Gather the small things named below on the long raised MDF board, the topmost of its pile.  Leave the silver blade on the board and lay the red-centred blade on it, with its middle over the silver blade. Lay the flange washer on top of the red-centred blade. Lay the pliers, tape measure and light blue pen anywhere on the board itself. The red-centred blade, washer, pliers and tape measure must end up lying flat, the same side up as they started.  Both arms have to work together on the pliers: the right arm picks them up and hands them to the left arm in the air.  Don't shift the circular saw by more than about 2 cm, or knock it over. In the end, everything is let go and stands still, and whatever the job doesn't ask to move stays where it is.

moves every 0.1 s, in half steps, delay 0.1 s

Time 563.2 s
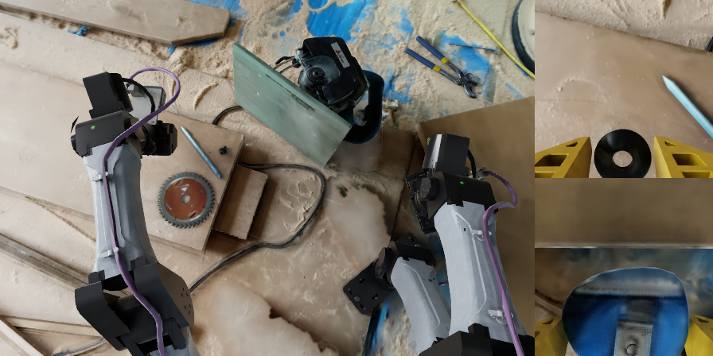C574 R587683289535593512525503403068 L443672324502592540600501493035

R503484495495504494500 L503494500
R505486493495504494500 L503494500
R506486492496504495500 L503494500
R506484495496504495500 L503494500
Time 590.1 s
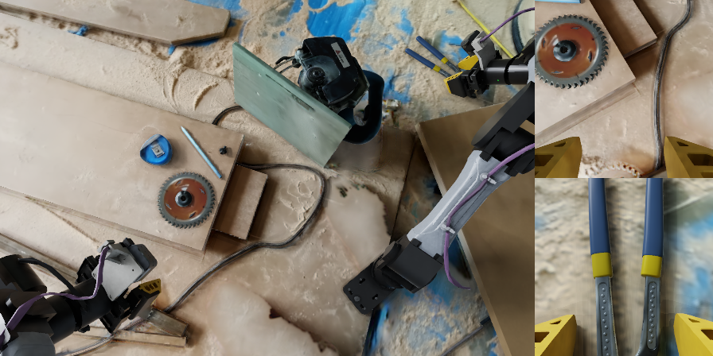C574 R619697377451574546569500573053 L450651254545580541568499427048

R503502500498500499484
R503502500500500497484
R503502500500500497484
R503502500500500497484
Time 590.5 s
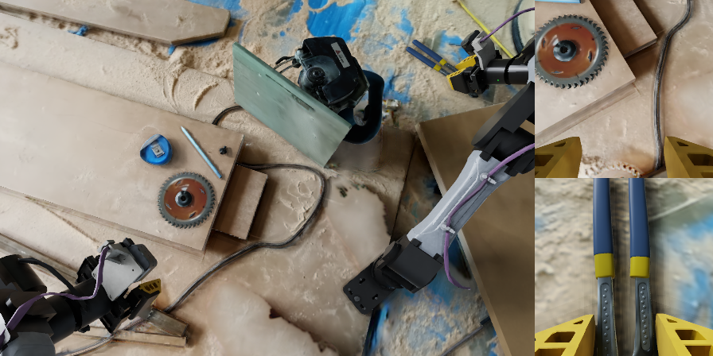C574 R619697377451574546569500573029 L450651254545580541568499427048

R501502498497500498484
R502502497497500498492
R503502500498500496492
R502488497500500497492
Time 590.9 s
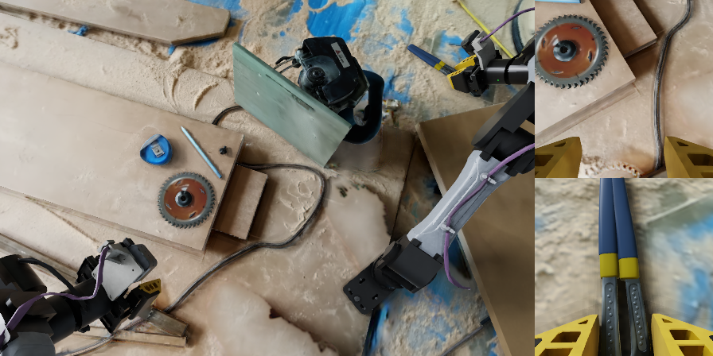C574 R619697377451574546569500573029 L450651254545580541568499427048

R500476493
R496442488
R492408480
R490376473
R486344468
R489348478
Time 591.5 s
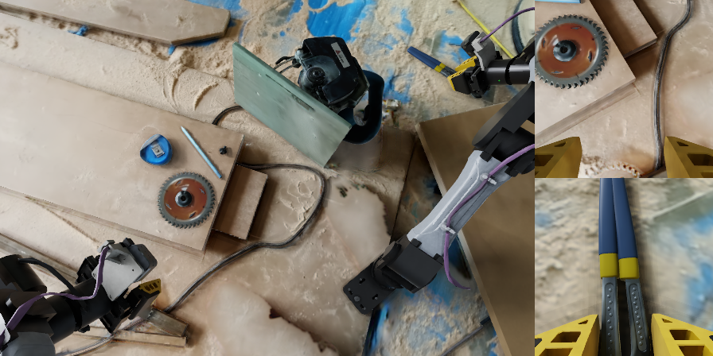C574 R619696374451576543569503573029 L450651254545580541568499427048

R491348489511500498490
R490356493514500498490
R489374495513500499490
R488388496513498499490
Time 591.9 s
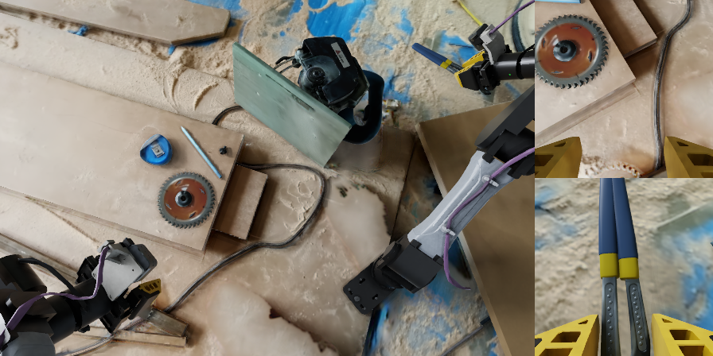C574 R619688372452577541569504573029 L450651254545580541568499427048

R490394500514498500490
R492398501514500500490
R492404501514500500490
R490410500514500500490
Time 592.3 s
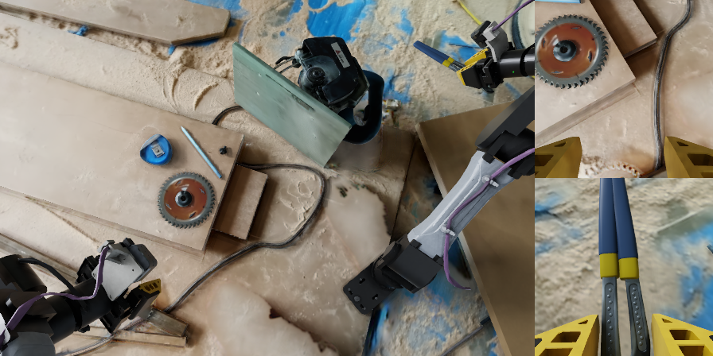C574 R619685372452577541568504573029 L450651254545580541568499427048

R492412501514500500490
R494420505516500499490
R495440507513500499490
R495472507508500503490
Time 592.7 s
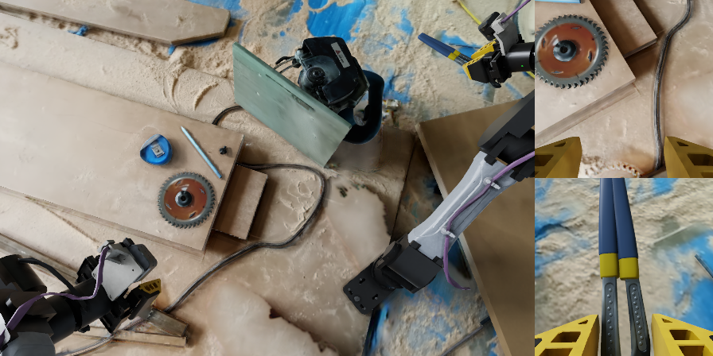C574 R618674372453576545568499573029 L450651254545580541568499427048

R497498505
R497514500
R500518500
R500518500
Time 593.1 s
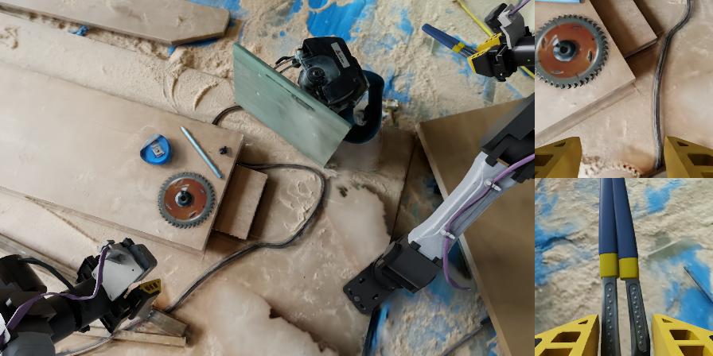C574 R618672372452574547568498573029 L450651254545580541568499427048

R500518500
R500518500
R500518500
R500518500
R500516500
R500516500
R490506498
R478494497500498500490
R460470494
R446432497509496494490
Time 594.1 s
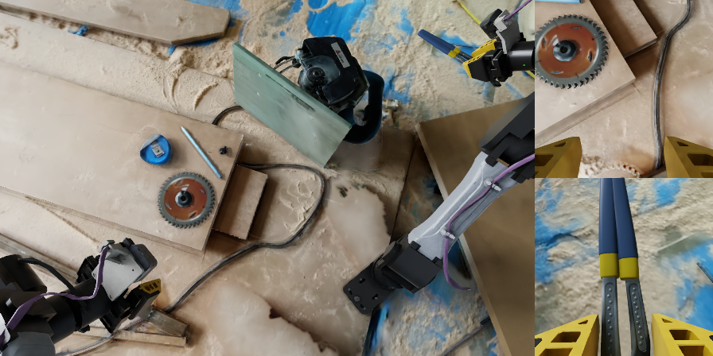C574 R616676370449575543568504573029 L450651254545580541568499427048

R440392502518496488490
R432366506523496484490
R431366505525496486490
R431382501521496488490
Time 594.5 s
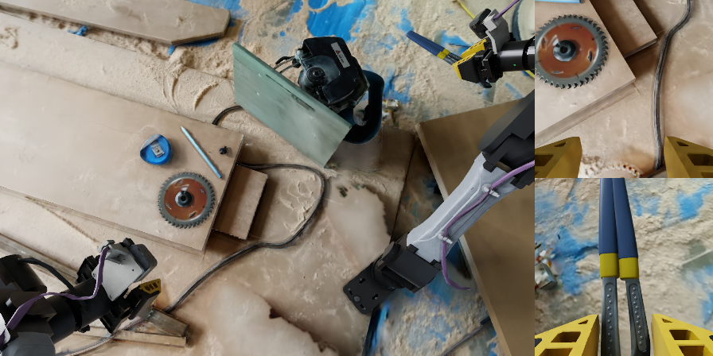C574 R605667367449574543566502575029 L450651254545580541568499427048

R450412502517498490490
R449422496515498493490
R444420493515496493490
R433408487516494491490
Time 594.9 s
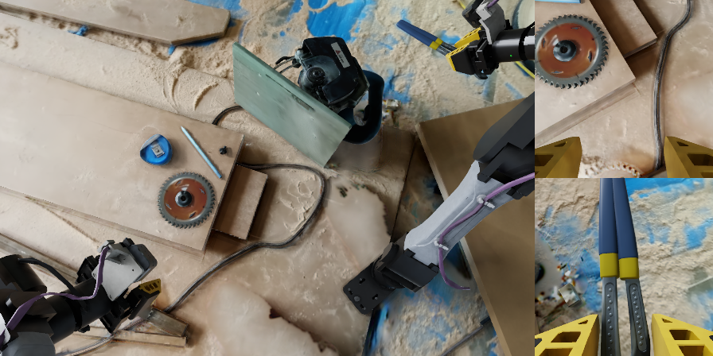C574 R597660365448574543565501576029 L450651254545580541568499427048

R443408494519494491490
R439406489519494491490
R437412482517494493490
R428416477515494493490
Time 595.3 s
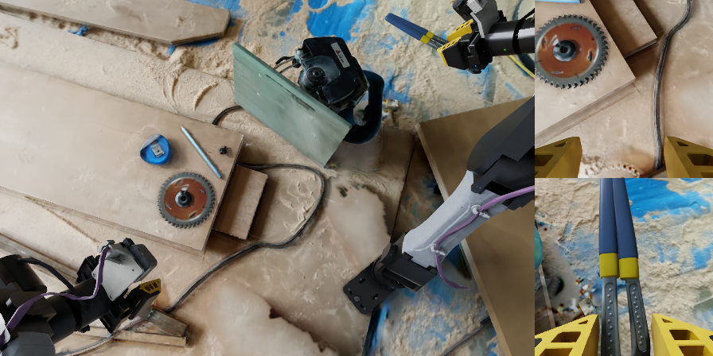C574 R588650363448573544562497579029 L450651254545580541568499427048

R441424483515494493490
R438422481517492493490
R438424474516492491490
R429422465515490493490
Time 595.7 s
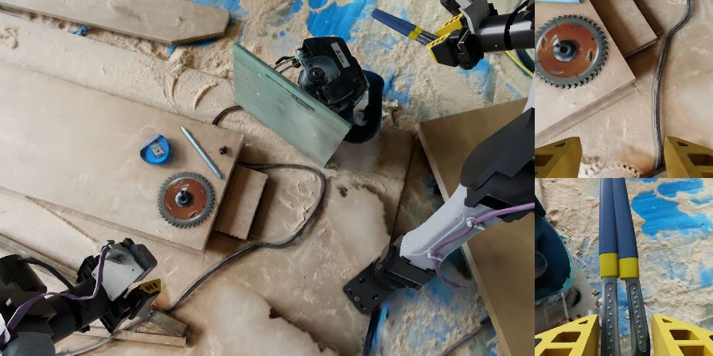C574 R579644360447572544558494581029 L450651254545580541568499427048

R439428472515492493490
R438430466515490493490
R435436460512490494490
R426436453512488494490
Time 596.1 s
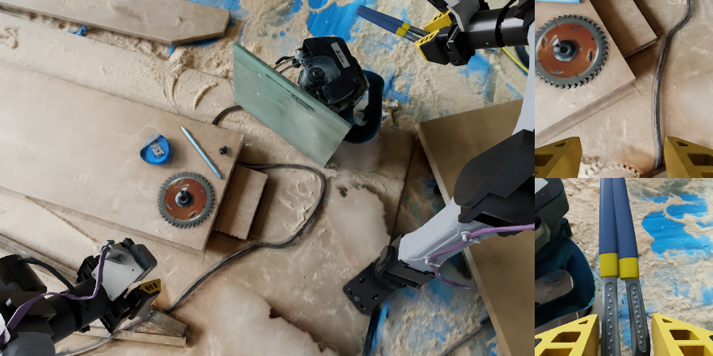C574 R570636357445571545553488584029 L450651254545580541568499427048

R437442458511490495490
R438444452512488494490
R439448448512488494490
R429448441512484494490
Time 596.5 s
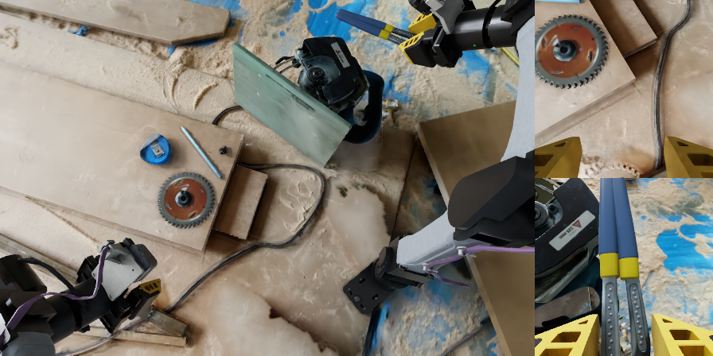C574 R560631351443570542546485587029 L450651254545580541568499427048

R441452449512486494490
R443454445512484494490
R444462441512482494490
R435466432513478492490
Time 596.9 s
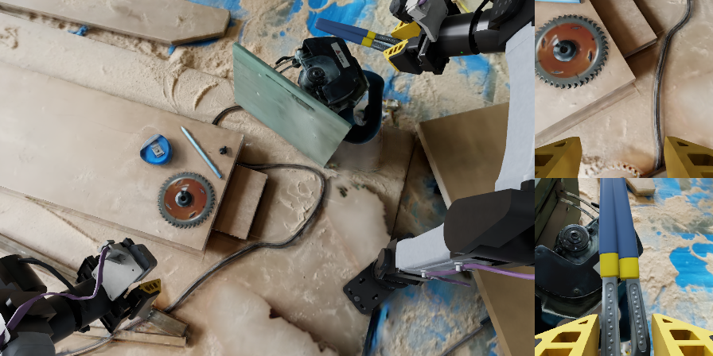C574 R551626344439569539539483591029 L450651254545580541568499427048

R444468441513480492490
R446468438516478491490
R448472434516476491490
R441480424516472491490
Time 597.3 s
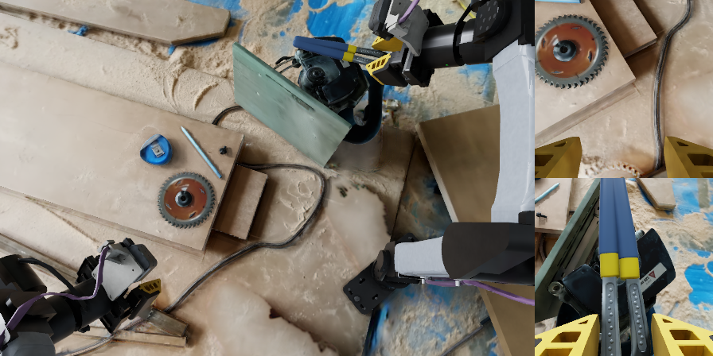C574 R542624336436569534528480594029 L450651254545580541568499427048

R453480435516476491490
R455482435516474491490
R454486433516474491490
R446494423516470491490
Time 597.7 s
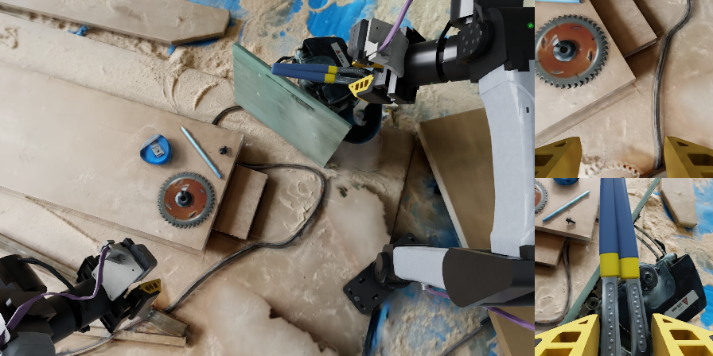C574 R533623327433569527515477596029 L450651254545580541568499427048

R455494435515474493490
R460494438516476491490
R458498439516476491490
R448506432514472490490
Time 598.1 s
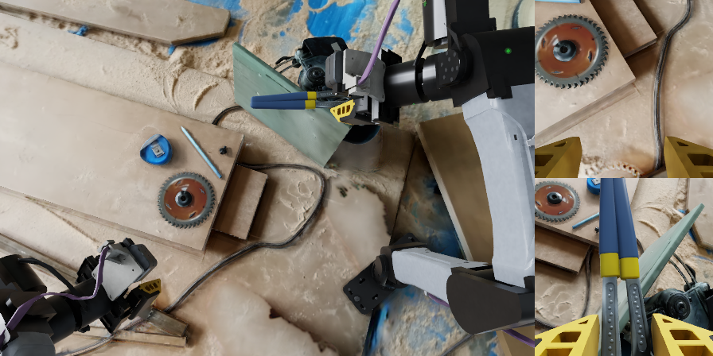C574 R524624316430569517500476597029 L450651254545580541568499427048

R459500447514478490490
R463504455515480493490
R461510458513482492490
R451520451511478491490
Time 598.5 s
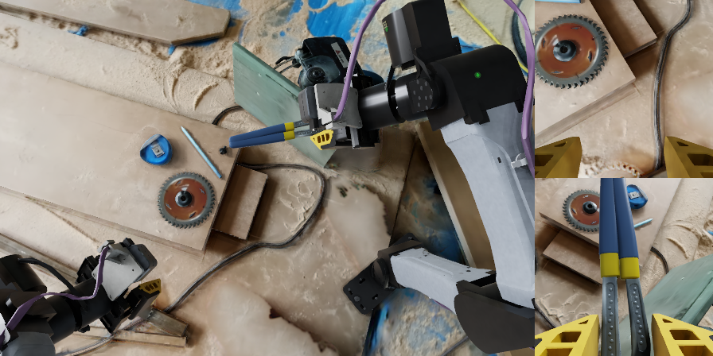C574 R516627305430571505484478596029 L450651254545580541568499427048

R458508466515484493490
R460512474513488495490
R457518477512488496490
R448526473510486497490
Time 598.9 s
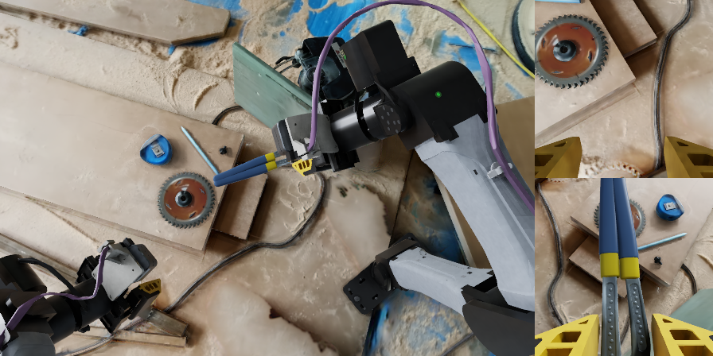C574 R509632297433574493471482594029 L450651254545580541568499427048

R455518481510490500490
R454524489507492497490 L504496505500502500500
R449534496502492497490 L508494510501504498500
R440550492499490494490 L510492514
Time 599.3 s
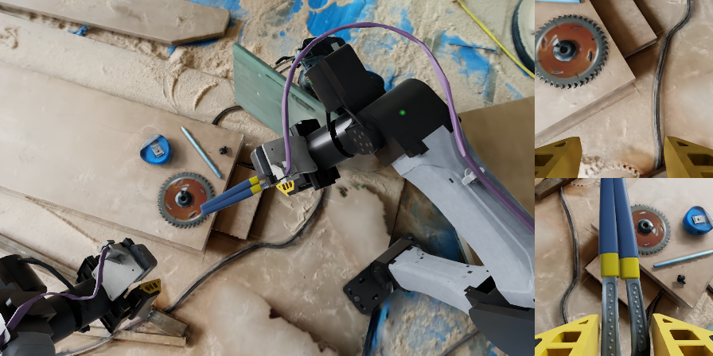C574 R502637290435574483461487591029 L450651254545580541568499427048

R449544496500492497490 L510492514
R450546502497494498490 L518482527504508498500
R449548506496496499490 L526476540506512495500
R444554503491494499490 L531470546507514493500
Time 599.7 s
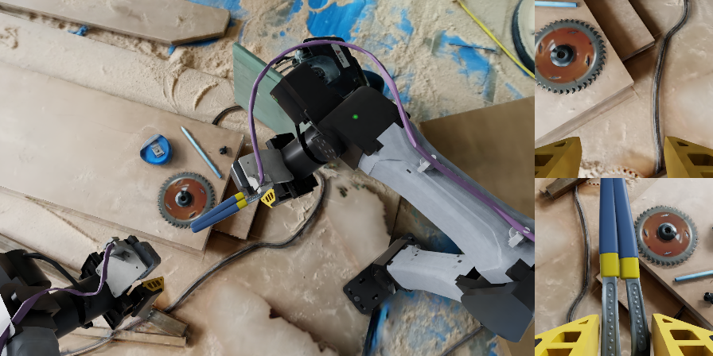C574 R495646287441576474455496589029 L452651257546580539565500424048

R448548498491494499490 L531472539507512490500
R463522501 L535470537506510487500
R475500504504500508490 L536470535506510487500
R482490505506500509490 L536470535506510487500
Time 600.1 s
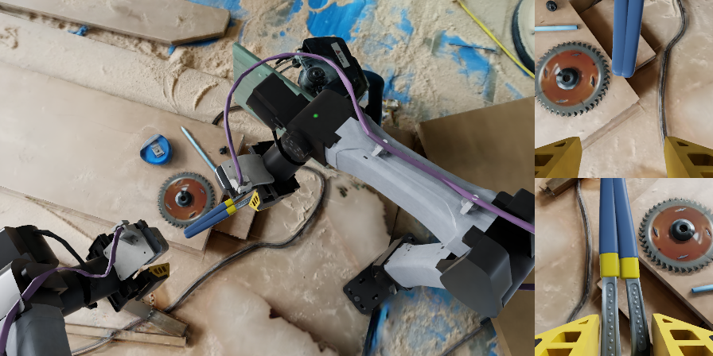C574 R491654286444576467453504588029 L455649263550578537559501419048

R485490504506500509490 L533472530506508487500
R486490502507500507490 L529474525505506489500
R486492502507500507490 L526476523504504488500
R489492502505500506490 L524478522504504488500
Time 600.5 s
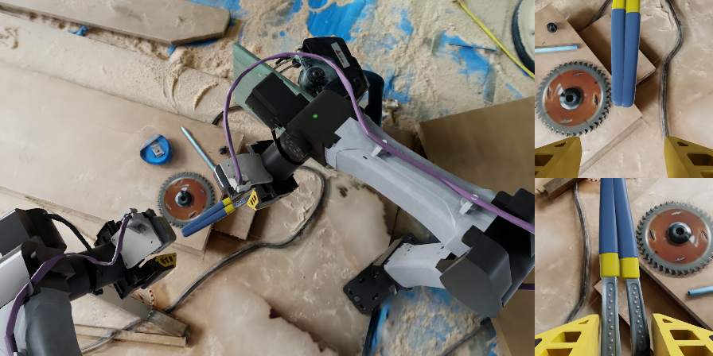C574 R490653287443576468453503588029 L459647266553577536555501417048

R494492501504500505490 L522478520504504488500
R499492502 L523478519505504489500
R500492500 L523478519504504491500
R501492498 L519480515504502491500
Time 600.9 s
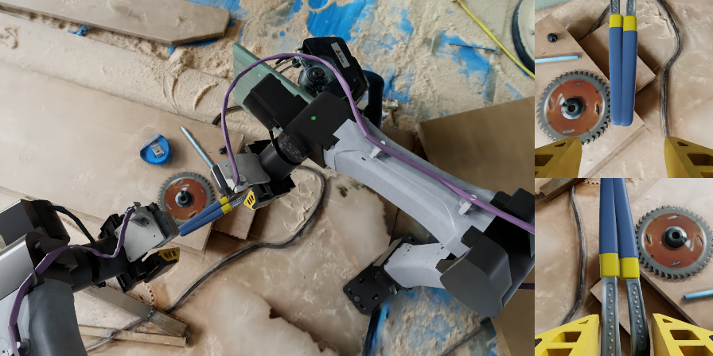C574 R489653287442575469453501588029 L460646268555576536553501415048

R501492498 L515482513503500492500
R501494498 L513484509501500491500
L511484508501500491500
L511484508503500492500
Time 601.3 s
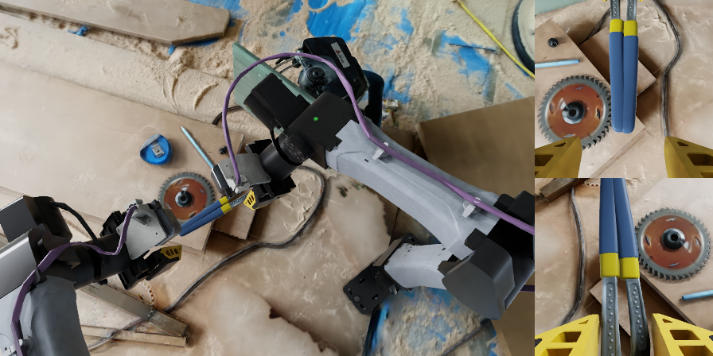C574 R489652287441575469453500588029 L461646269555575536553501415048

L511486508503500492500
L511488505503500492500
L508492503
L503496502
